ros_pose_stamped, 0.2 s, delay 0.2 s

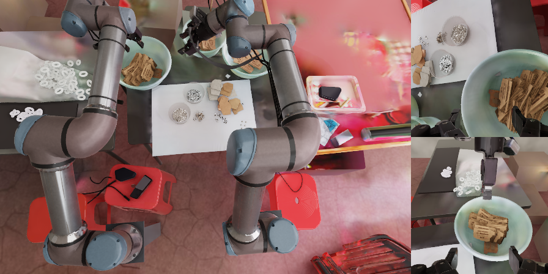R 754 11 309, 10 70 -71, 99 -14 0, 70. L 799 213 245, -10 -41 -91, 10 90 -42, 70. Camera 108 -6 1108, 29 -6 -95, -8 -100 4
right_pose: {position: {x: 0.7543, y: 0.0113, z: 0.3089}, orientation: {x: -0.698, y: -0.606, z: -0.288, w: 0.252}}
right_gripper: {position: 0.0703}
left_pose: {position: {x: 0.7993, y: 0.2131, z: 0.2447}, orientation: {x: -0.061, y: -0.974, z: 0.213, w: 0.038}}
left_gripper: {position: 0.0700}

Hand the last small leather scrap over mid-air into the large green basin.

finished: true
